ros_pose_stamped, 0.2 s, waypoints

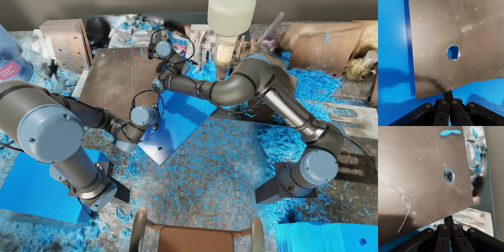R 752 161 18, 63 11 -77, 77 -13 62, 1. L 312 177 35, 48 -1 -88, 88 -3 48, 1. Camera -228 -15 1005, 45 2 -89, 1 -100 -2
right_pose: {position: {x: 0.7517, y: 0.1612, z: 0.0181}, orientation: {x: 0.694, y: 0.633, z: 0.289, w: 0.183}}
right_gripper: {position: 0.0005}
left_pose: {position: {x: 0.3124, y: 0.1768, z: 0.0349}, orientation: {x: 0.695, y: 0.676, z: 0.173, w: 0.175}}
left_gripper: {position: 0.0006}

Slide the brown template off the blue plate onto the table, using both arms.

right_pose: {position: {x: 0.7443, y: 0.1690, z: 0.0221}, orientation: {x: 0.692, y: 0.635, z: 0.295, w: 0.178}}
right_gripper: {position: 0.0000}
left_pose: {position: {x: 0.3142, y: 0.1807, z: 0.0347}, orientation: {x: 0.692, y: 0.678, z: 0.176, w: 0.177}}
left_gripper: {position: 0.0000}
